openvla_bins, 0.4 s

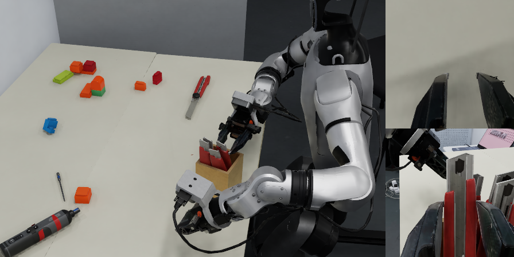R 70 42 1102, -49 59 -64, -87 -32 36, 26. L -19 188 1010, -65 36 67, 44 -53 72, 24. Camera 819, 0 -81 -59

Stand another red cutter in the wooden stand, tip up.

124 121 123 121 127 134 37 128 128 128 128 128 128 75
